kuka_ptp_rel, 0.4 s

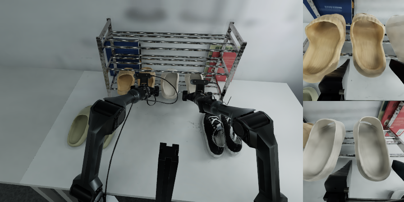R joints 26 126 -86 85 -20 -70, 558 -111 101, 84 0 -55, 0 -100 0, 99. L joints -19 124 -90 53 22 -68, 563 165 100, 76 4 -65, 6 -100 0, 99. Camera -197 63 806, 69 6 -72, 9 -100 0

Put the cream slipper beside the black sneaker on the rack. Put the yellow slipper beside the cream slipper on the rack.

R: PTP_REL {A1 2.78, A2 -10.03, A3 9.37, A4 3.26, A5 -2.24, A6 -1.77}
R: GRIP(99.8)
L: PTP_REL {A1 -2.63, A2 -10.09, A3 8.95, A4 -0.94, A5 2.68, A6 -0.37}
